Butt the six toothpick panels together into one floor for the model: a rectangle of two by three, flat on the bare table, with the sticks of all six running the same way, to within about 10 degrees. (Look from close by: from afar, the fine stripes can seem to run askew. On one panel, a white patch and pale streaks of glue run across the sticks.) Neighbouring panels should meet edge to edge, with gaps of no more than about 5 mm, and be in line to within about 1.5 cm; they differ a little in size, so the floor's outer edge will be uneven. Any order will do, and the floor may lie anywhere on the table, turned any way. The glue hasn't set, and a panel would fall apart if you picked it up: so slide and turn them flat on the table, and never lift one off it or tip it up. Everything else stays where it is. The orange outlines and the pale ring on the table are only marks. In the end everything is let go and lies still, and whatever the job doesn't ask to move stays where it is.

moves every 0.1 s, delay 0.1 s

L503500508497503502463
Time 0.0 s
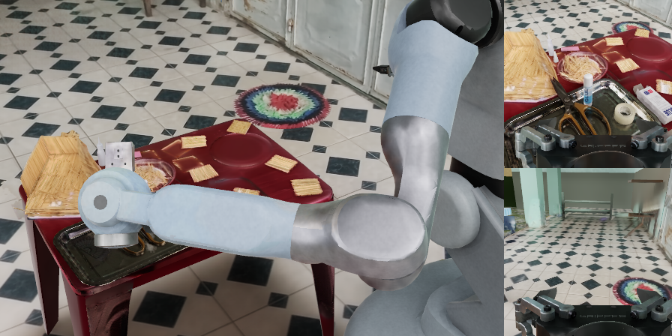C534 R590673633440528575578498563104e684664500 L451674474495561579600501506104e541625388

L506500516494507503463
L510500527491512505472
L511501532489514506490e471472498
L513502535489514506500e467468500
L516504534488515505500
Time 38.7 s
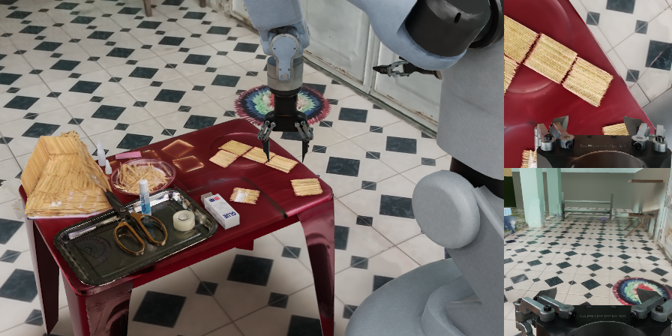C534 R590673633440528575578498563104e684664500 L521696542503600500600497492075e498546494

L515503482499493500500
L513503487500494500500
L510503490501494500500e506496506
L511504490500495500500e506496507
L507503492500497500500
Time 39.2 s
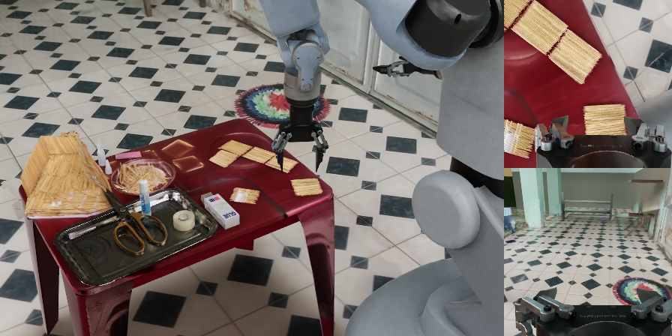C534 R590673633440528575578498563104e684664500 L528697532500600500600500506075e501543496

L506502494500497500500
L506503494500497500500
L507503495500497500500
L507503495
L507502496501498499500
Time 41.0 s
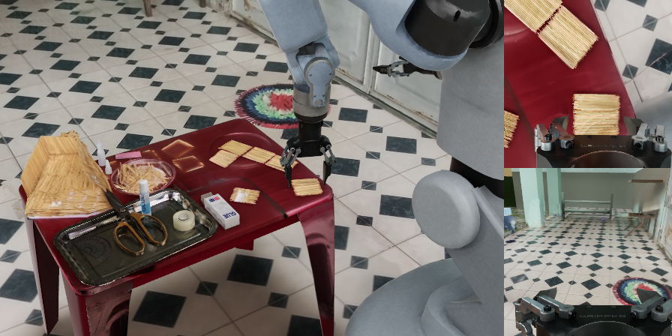C534 R590673633440528575578498563104e684664500 L532703528500600500599500513075e501548500

L500501501500500500484
L495500503500504500488e497502496
L491500504500507500500e496501495
L483500506500511500500
L478500507500514500500
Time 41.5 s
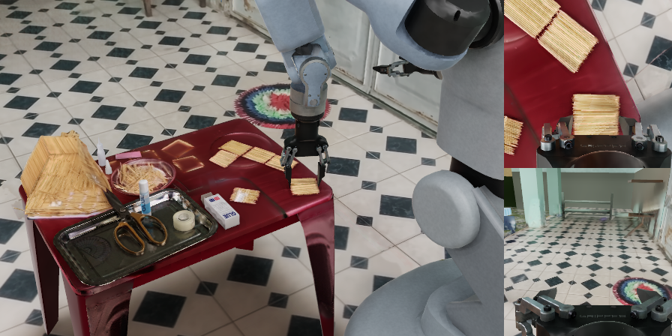C534 R590673633440528575578498563104e684664500 L531704529501600500600499505062e500548499

L472500510501514501500
L472500510501515502500
L472500510500515502500
L472499511500515501500e510492510
L472499513500515501500e512492513
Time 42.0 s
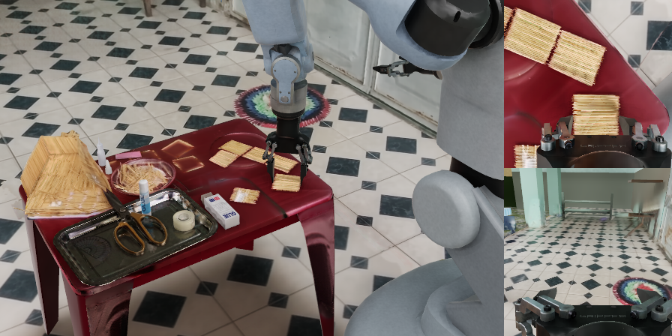C534 R590673633440528575578498563104e684664500 L521704533501600500597499476062e500547498

L471500514500516502500
L475500515500515501500
L476500515501515501500
L477500515501513501500
L478500515500511501500e506501510
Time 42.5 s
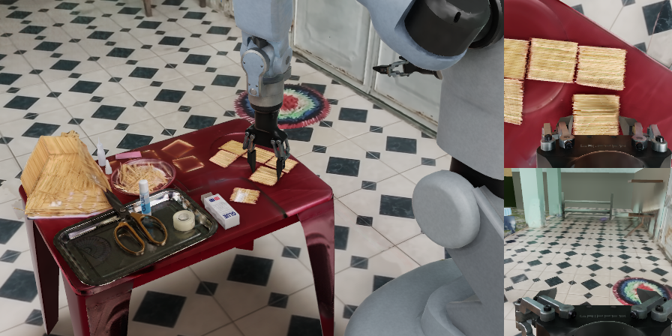C534 R590673633440528575578498563104e684664500 L509703540501600501587500450062e504545503

L480500515500505501500
L483500513
L487501510
L492501506
L493500505
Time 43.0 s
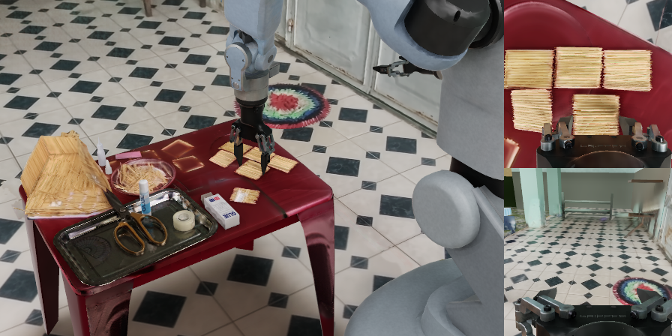C534 R590673633440528575578498563104e684664500 L502703546500600501583500444062e506546506

L494500505
L493500506
L494501506
L495500505
L498500505
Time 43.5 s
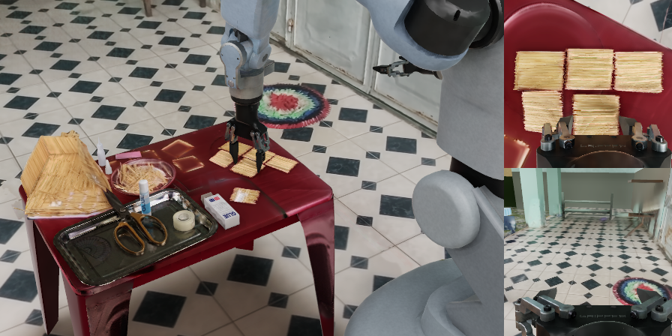C534 R590673633440528575578498563104e684664500 L499703549500600501583500445062e506547507

L502500505
L503500504
L501500502
hold
hold
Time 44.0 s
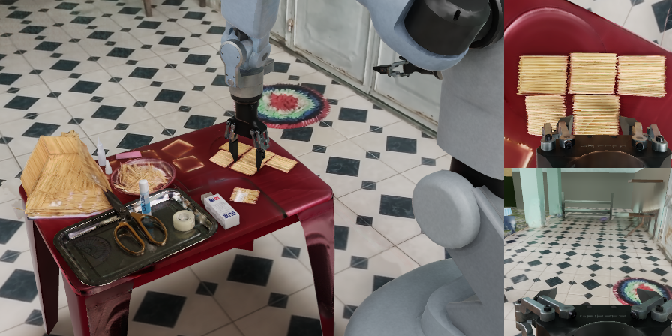C534 R590673633440528575578498563104e684664500 L499703550500600501583501444062e506547508

hold
L500500500500500500505
L500500500500500500505
L501500500501500502500
L501500499503500505500
L503498498504500505500
L503497499504500506500
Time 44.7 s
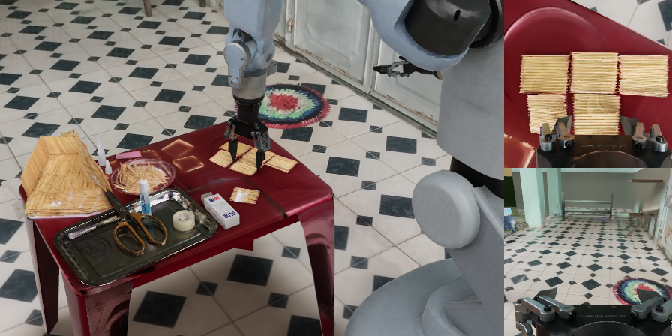C534 R590673633440528575578498563104e684664500 L499704550495600503583506445066e506547507

L499498501502500503500
L496499504
L492499506
L493500504
L496501502
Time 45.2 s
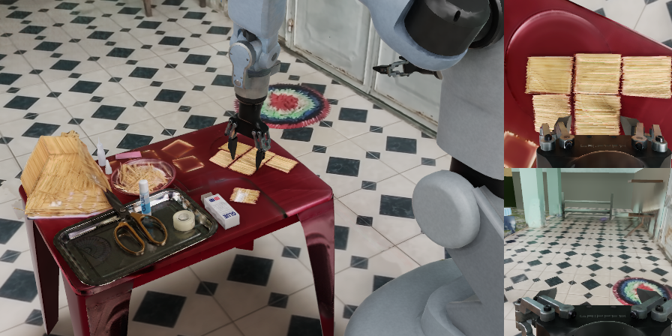C534 R590673633440528575578498563104e684664500 L498703551492600506583510445066e507546507

L497501500
L499494499
L500488499
L499475491500497500505
L498465481500493499505
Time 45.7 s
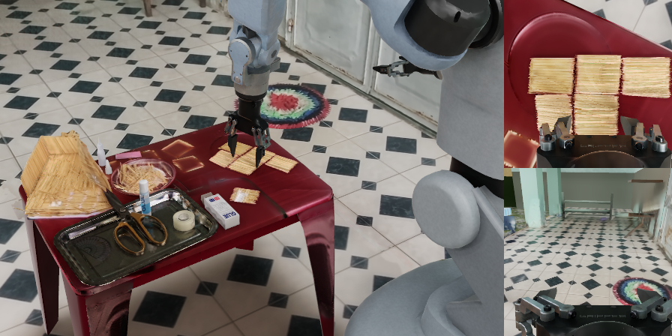C534 R590673633440528575578498563104e684664500 L498700551493600505583509445067e507544505

L498470472500490499500
L499480467499489498500
L500487465498489497500
L498495466499488498500
L498504467499489498500e497495487
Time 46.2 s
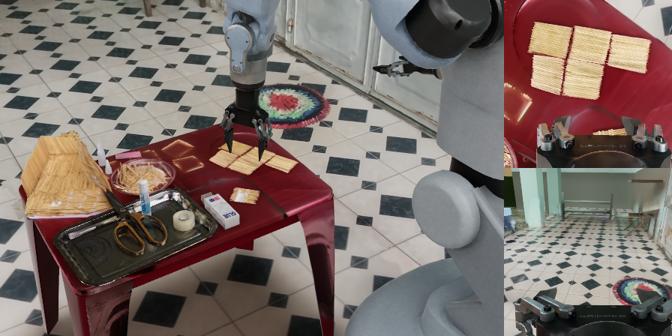C534 R590673633440528575578498563104e684664500 L498689538496600503591505458070e505534493

L499508468499490498500e498498493
L498505478499493499500
L499508485499495499500
L498510490500496500500
L498512490500497500500
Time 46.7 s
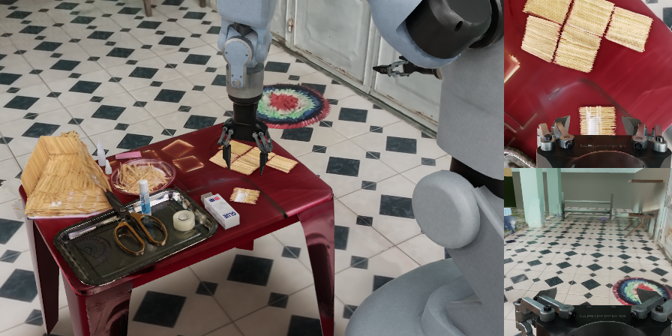C534 R590673633440528575578498563104e684664500 L498692526499600501596501473070e503534489

L499510491500497500500
L499508493
L500507494499498500500e500503505
L500507494e500503505
L498506494500499500500
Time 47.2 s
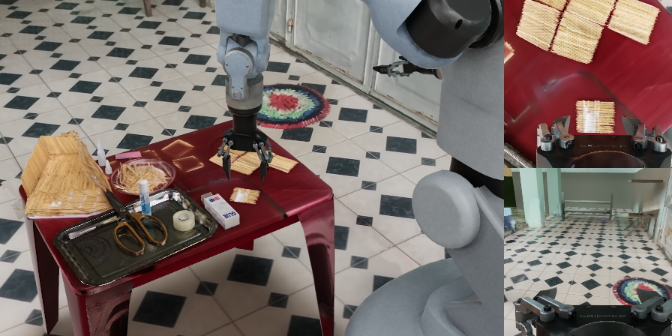C534 R590673633440528575578498563104e684664500 L498697523500600500597500477070e502536489

L497506494500498500500
L497504495
L498502498
L498501499
L498501499
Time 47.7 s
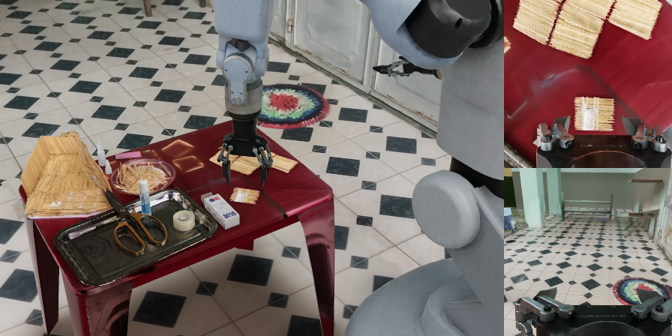C534 R590673633440528575578498563104e684664500 L498698521500600500598500478070e501538489

L498500500
L498500500
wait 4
L500506500
L500512500
L501513499
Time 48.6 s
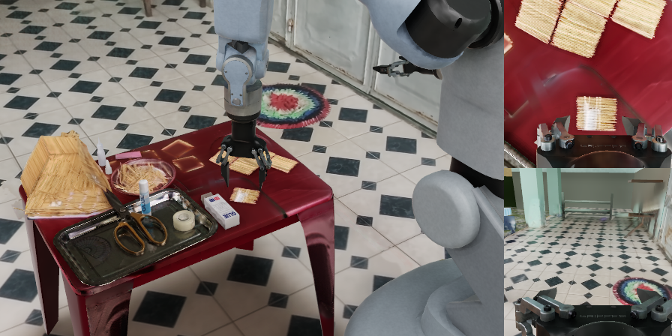C534 R590673633440528575578498563104e684664500 L497699521500600500598500479071e501538490

L501510501
L501506502
L501504502
L501502502501500500484
L501500501500500500485
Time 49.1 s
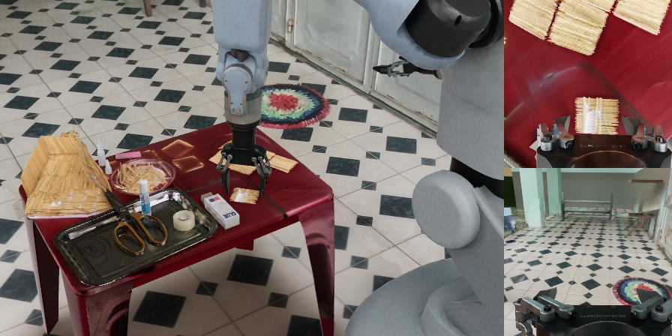C534 R590673633440528575578498563104e684664500 L497704521500600500598500479069e499542492

L504499504500504500488
L508499508500507500500
L513500514500510499500
L516500518500512499500
L516500521500511500500
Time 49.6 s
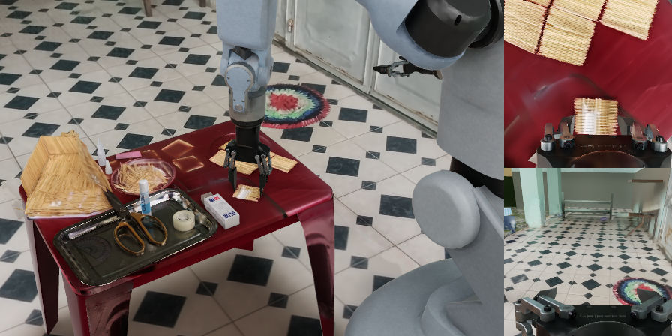C534 R590673633440528575578498563104e684664500 L500703523500600500596500471058e501542494

L516500521500510500500
L515500520500509500500e504504511
L514500520500508500500e504504510
L514500520500507500500
L512500517500507500500
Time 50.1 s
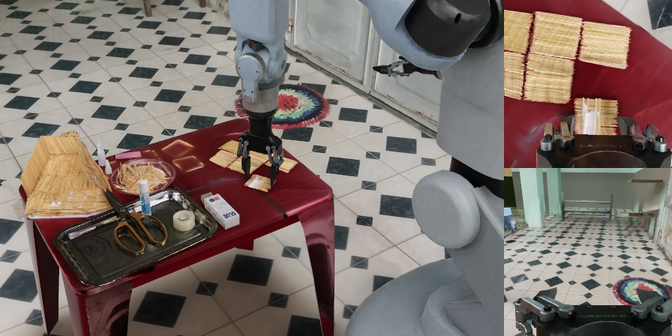C534 R590673633440528575578498563104e684664500 L507703534500600500589500455058e504543501

L510500513500505500500
L506500507
L505500506500502500500
L505500506500503500500
L506500508500503499500
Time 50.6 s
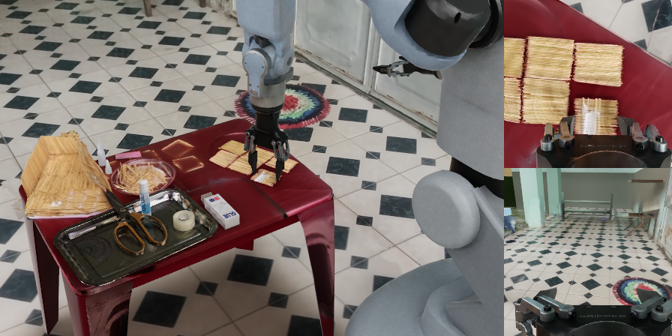C534 R590673633440528575578498563104e684664500 L510703538499600501587501450058e506543505

L506500507
L504500506500502500500
L505500506
L504500506
L504500504
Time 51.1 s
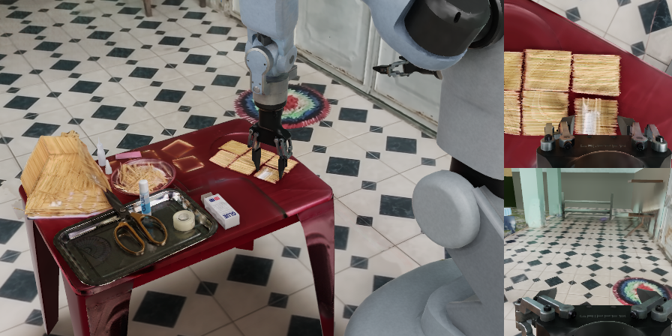C534 R590673633440528575578498563104e684664500 L512703541500600501585500447058e507544506

L502500501
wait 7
L501500500
L501500501
L500500501
L500501500
L500500500500500500505
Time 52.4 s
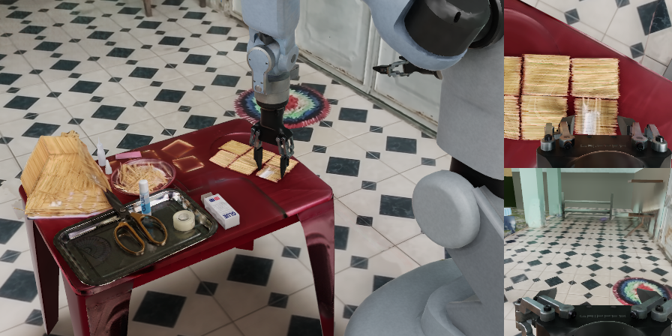C534 R590673633440528575578498563104e684664500 L513703542500600500585500447058e508544507

L500500500500500500505
L500499500502500503500
L501499499503500506500
L505498498504500506500
L505498499504500505500e497499496
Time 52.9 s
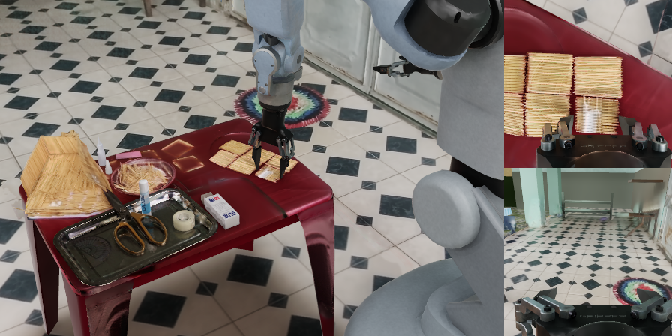C534 R590673633440528575578498563104e684664500 L512703542494600504585507447062e508544507

L501499501e496501496
L497500503
L494500504
L494500503
L496500501
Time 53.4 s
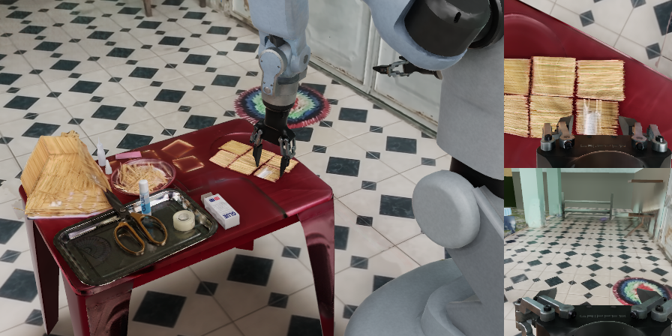C534 R590673633440528575578498563104e684664500 L512703544491599507584511447062e508543507

L497501499
L499495498
L500489497
L490474496499500499500
L479463495498500498500
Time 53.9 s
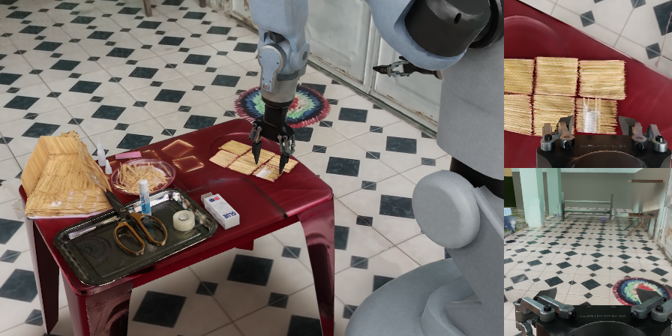C534 R590673633440528575578498563104e684664500 L511700543492599506584510447062e508541504

L469455497499499498500
L467453497499499498500
L466452496499499498500
L466452497499499498500
L469455498499499498500e512477480
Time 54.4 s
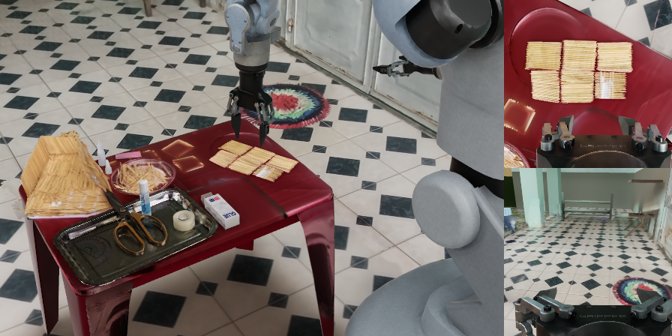C534 R590673633440528575578498563104e684664500 L499678540498600501584502446062e510527491

L471459499499499498500e512481485
L481476500
L490491502
hold
hold
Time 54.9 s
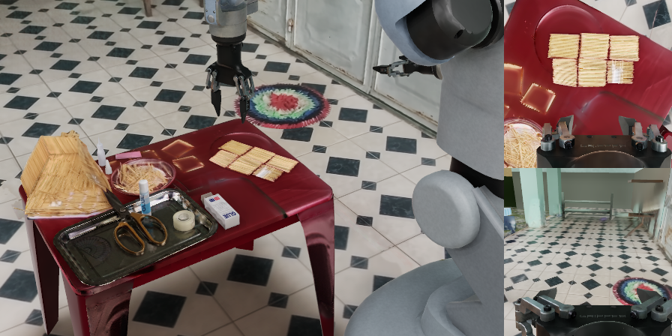C534 R590673633440528575578498563104e684664500 L491666540500600500585500447062e514521486

hold
hold
hold
hold
hold
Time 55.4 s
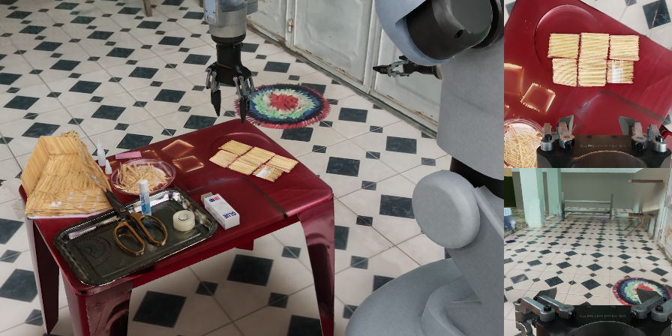C534 R590673633440528575578498563104e684664500 L491666539500600500585500447062e514521486

hold
hold
hold
hold
hold
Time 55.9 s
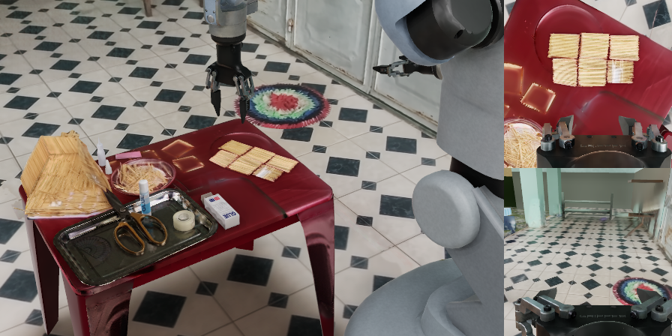C534 R590673633440528575578498563104e684664500 L490666539500600500585500447062e514521486

done
